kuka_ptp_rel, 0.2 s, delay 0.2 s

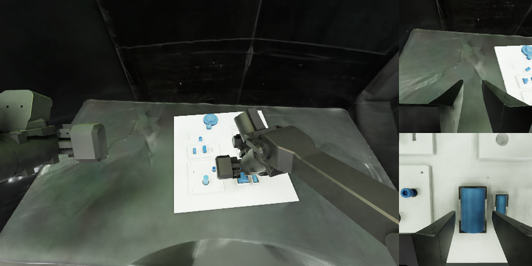R joints 19 106 77 -47 3 12, 373 -132 61, 24 2 -97, 11 -99 1, 41. L joints 1 70 73 -45 1 -1, 352 253 267, 75 0 -66, 2 -100 2, 21. Camera 153 -3 551, 59 2 -81, 2 -100 -1

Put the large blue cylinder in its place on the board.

R: PTP_REL {A1 -4.49, A2 -9.03, A3 -0.88, A4 0.74, A5 -0.67, A6 -2.82}
R: GRIP(42.3)
L: GRIP(21.4)
